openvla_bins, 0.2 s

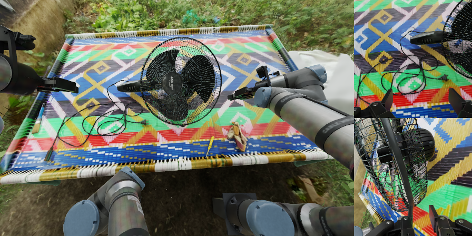R 272 -102 676, -78 18 60, 62 8 78, 30. L -369 -91 440, 0 0 100, 100 2 0, 88. Camera 754, 0 -48 -88

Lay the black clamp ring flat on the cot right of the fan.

122 99 123 146 107 124 86 128 128 128 128 128 128 255
